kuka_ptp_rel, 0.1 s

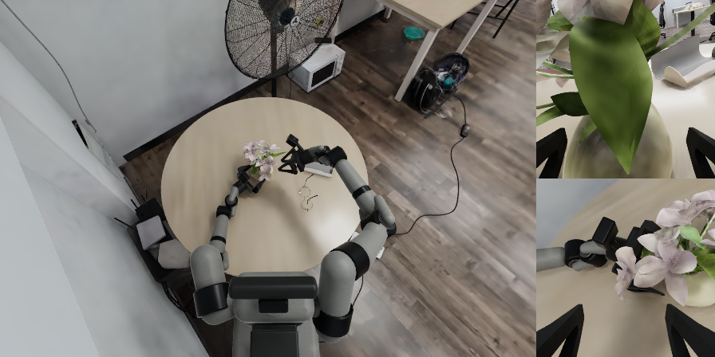R joints -47 36 -38 -84 41 36 -63, 535 -39 213, 0 86 -51, 91 -21 -37, 61. L joints -5 8 -5 -68 2 -30 -43, 587 69 65, 67 -74 3, -73 -66 -20, 89. Camera -82 -3 1201, 49 2 -87, 0 -100 -2

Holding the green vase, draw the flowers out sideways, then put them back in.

R: PTP_REL {A1 -0.46, A2 1.18, A3 0.29, A4 -0.27, A5 0.48, A6 0.23, A7 -1.16}
R: GRIP(63.1)
L: PTP_REL {A1 1.55, A2 1.90, A3 -0.24, A4 -2.97, A5 1.47, A6 0.75, A7 -0.17}
L: GRIP(89.9)
